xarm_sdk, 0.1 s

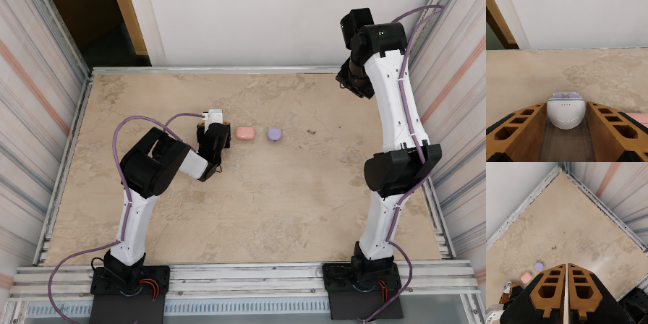R 411 -291 287, 32 -27 -91, -71 -70 -5, 0. L 486 97 33, 93 1 -38, 1 -100 -1, 49. Camera -177 17 950, 49 -1 -87, -2 -100 1
right.set_servo_cartesian([410.5, -291.3, 286.8, -177.0, -24.7, -46.4])
right.set_gripper_position(0)
left.set_servo_cartesian([486.3, 96.7, 32.5, -179.1, -67.8, -0.2])
left.set_gripper_position(450)

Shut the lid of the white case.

right.set_servo_cartesian([402.0, -292.7, 284.7, -178.8, -23.5, -45.7])
left.set_servo_cartesian([475.8, 92.2, 26.8, -179.4, -62.4, -0.8])
left.set_gripper_position(57)
